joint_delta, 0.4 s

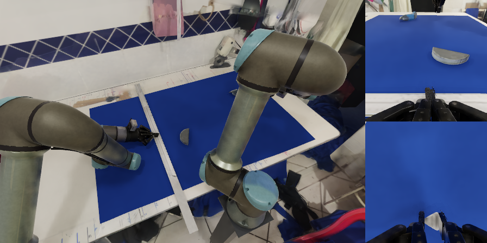R joints 34 -69 108 -129 -90 -81, 420 -705 62, 0 0 -100, -43 90 0, 23. L joints 56 -42 114 -208 -135 -144, 491 -88 27, 0 -87 -49, -100 0 0, 0. Camera -119 -8 821, 61 -24 -75, -38 -93 -1

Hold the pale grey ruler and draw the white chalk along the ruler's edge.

R500500500500500500477 L501508499494500499500
